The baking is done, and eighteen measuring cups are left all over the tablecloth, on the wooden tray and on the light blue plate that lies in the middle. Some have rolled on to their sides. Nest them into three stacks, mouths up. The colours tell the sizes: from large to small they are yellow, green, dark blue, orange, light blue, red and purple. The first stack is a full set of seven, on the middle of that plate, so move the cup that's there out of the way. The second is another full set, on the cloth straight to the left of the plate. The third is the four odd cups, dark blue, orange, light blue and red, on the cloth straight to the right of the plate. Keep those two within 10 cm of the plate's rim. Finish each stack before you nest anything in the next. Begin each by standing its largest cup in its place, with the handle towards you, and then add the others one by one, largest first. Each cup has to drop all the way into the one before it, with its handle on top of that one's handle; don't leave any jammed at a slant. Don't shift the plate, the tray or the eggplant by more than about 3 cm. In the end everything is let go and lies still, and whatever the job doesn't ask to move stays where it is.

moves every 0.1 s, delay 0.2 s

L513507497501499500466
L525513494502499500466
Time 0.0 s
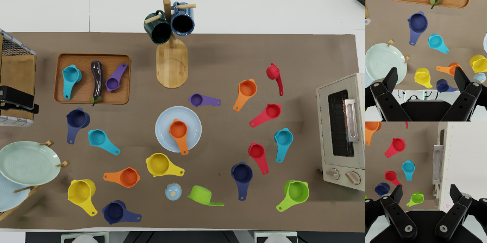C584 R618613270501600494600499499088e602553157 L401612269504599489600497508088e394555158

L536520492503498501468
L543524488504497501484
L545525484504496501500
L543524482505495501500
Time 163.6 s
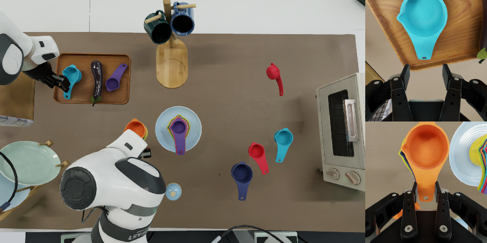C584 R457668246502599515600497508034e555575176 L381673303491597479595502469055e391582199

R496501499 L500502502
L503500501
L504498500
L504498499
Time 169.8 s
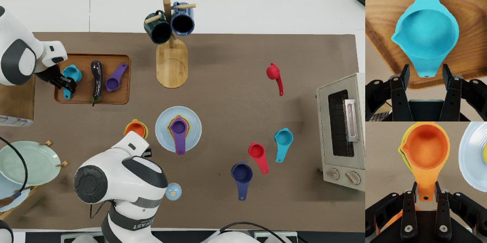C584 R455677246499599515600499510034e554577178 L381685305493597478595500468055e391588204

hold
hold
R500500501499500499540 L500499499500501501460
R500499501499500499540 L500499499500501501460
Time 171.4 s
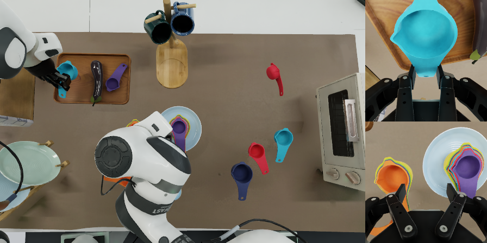C584 R473668260504599515600498492077e562572178 L385672303492597476596500471036e393584201

R547496511495512502500 L525490470498496499490
R546496511496512503500 L526490468498496499490
R545496511496512503500 L527491467498495499490
R544496511496512503500 L529492466498495499490
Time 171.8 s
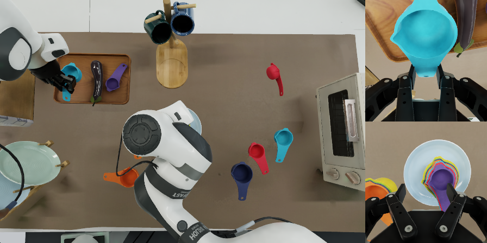C584 R487668267506599513598497480077e566570179 L392668299492596474597502475036e395581199

R543496511496513504500 L529493466498495498490
R543497512496513504500 L529493466498496498490
R543497512496513504500 L529494466498496498490
R542497512497512504500 L529494466498496499490
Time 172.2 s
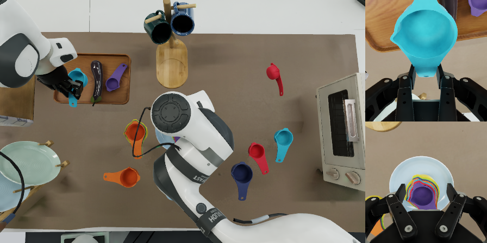C584 R501668275507599510594497467077e570569180 L401665292492595471598502480036e397576194

R541497512497512504500 L529495466498496499490
R541497512497512504500 L529495466498496499490
R540497512497512504500 L529495467498495498490
R540497512497513504500 L529495467498495498490
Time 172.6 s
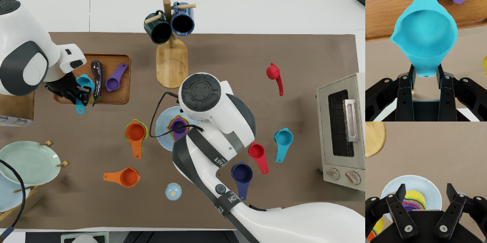C584 R515668283508599509590497456077e574568182 L409664285493595469599502484036e399573190

R540497512497513505500 L528496467498495498490
R539497513496513505500 L528496466498496499490
R539497514496512505500 L528496466498496499490
R538497515497512505500 L529496466498496499490
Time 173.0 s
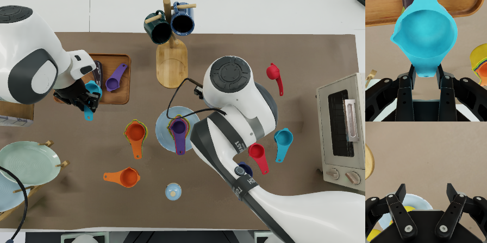C584 R526668288508599507585497447077e576568183 L416663280495594467599501488036e401570187

R537498516497512504500 L528496466498496499490
R536498518497512504500 L528496466498496499490
R535498519496513505500 L528496467498495499490
R534500521496513505500 L528497467498495498490
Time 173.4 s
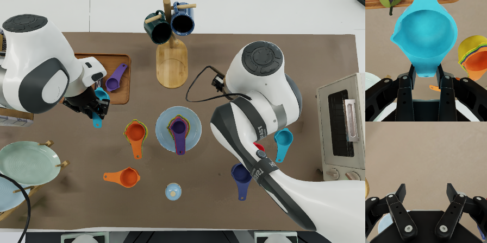C584 R540668294507600506578498437077e580568185 L424662273496593465600501492036e402568184

R535501523496513505500 L527497467498496498490
R534502524496512505500 L527498467498496499490
R534502524496512505500 L527498466498496499490
R533502524496512505500 L528498466498495499490
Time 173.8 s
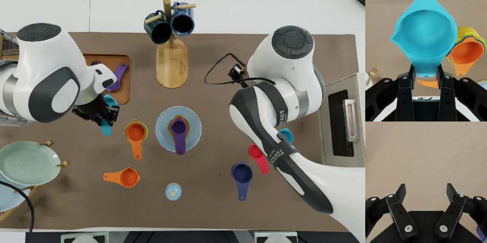C584 R553668301507600505570499428077e583570188 L432661267498593462600501496036e403566181

R533502524497513505500 L527499466498495499490
R533502524497513505500 L527500467498496499490
R533503524497512505500 L526501467499496499490
R533503525497512505500 L526502468499496499490
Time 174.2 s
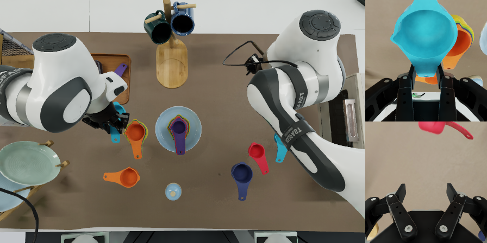C584 R565669308506600503560499420077e585573192 L441661260499592460600501500036e405564179

R521502518497509505500 L519502474500496499490
R519502517497508505500 L517504477500497498490
R516502516497508506500 L516505479500497498490
R515502515498508506500 L515506480500497498490
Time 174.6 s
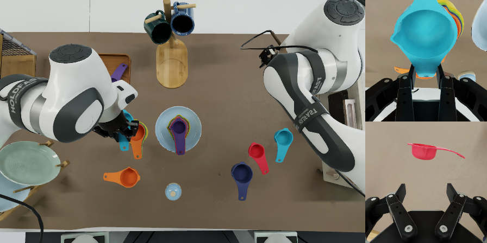C584 R577670314506600502552499414077e588577197 L448661254500591458600502503036e406563177

R511501512498506505500 L512505483501497498490
R509502510498505505500 L510507485501497498490
R506503508498504505500 L508507487502498498490
R504503508498504505500 L507508488502498499490
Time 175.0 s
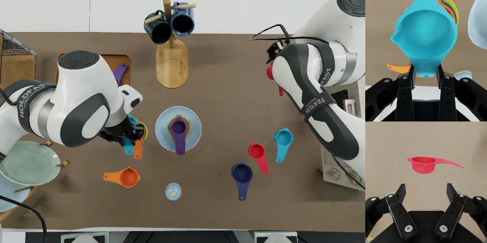C584 R583670318505600502546499411077e589581200 L451662251501590456600501505036e406563176

R504503507498504505500 L507507488
R504503506498504505500 L507507488501498499490
R504502506498504505500 L507507488
R503502506498504505500 L507507489501498498490
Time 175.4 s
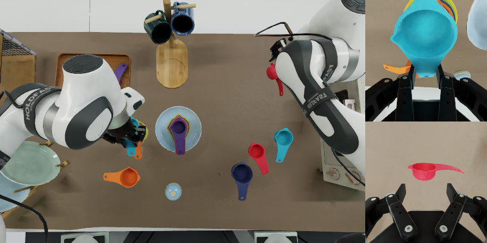C584 R586672320505600501543499410077e590583202 L453664249501590456600502507036e407563176

R503502505498503505500 L507507490501498498490
R500501504498502505500 L506506491502498498490
R498500503498502505500 L505504492
R496499501498501505500 L504503492
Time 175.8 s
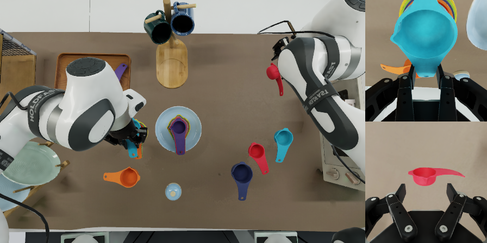C584 R588673322505600501541499409077e591584203 L454665249502590456600501508036e407563176

R496499501498501505500 L504502492
R496499500498501505500 L504502492
R496499500498501505500 L502501492
R497499501499501505500 L500500493
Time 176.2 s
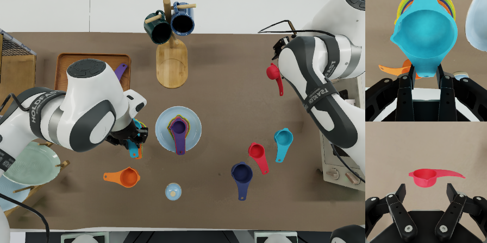C584 R588673322504600500540499408077e591585204 L455666248503590456600501508036e407563175

R498499501499500503500 L499499496
L499499499
hold
R498500500 L500501502
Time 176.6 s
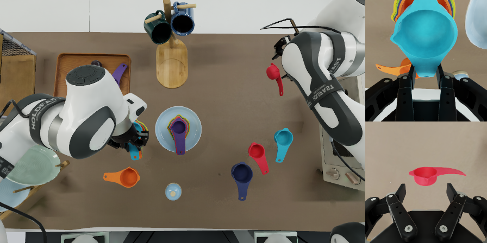C584 R588672322501600499538499408077e592586204 L455666246504590458600500509036e406561173

L500501502
L500501502
L500501502
L501501502
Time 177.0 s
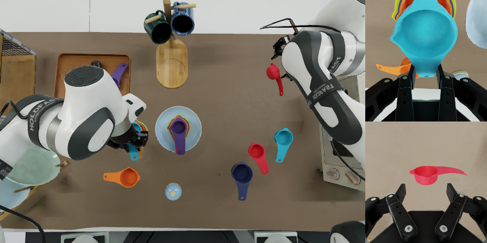C584 R587673322501600499539499408077e592587205 L455666246504591458600500509036e406561172

L501501502
L501501502
L501501502
L501501502
L501501502
L501501502
L501500502
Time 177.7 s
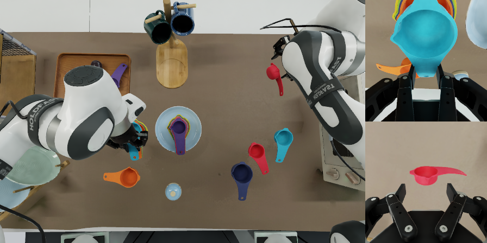C584 R587673322501600499540499408077e592587205 L455666246504590458600500509036e406561172

L501499502
L501499502
L501499502
hold
